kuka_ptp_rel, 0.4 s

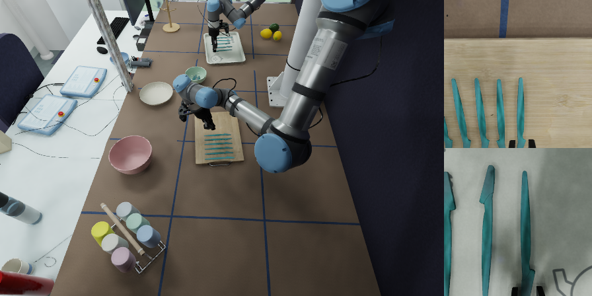R joints 45 -78 93 -70 119 -137, 479 -415 20, 0 -1 -100, -19 98 -1, 22. L joints -50 -113 -93 -80 -140 -45, 446 360 86, -37 -4 -93, 11 -99 0, 16. Camera 375 1115 994, 2 -57 -82, -100 -3 0

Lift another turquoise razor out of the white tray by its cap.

R: GRIP(21.7)
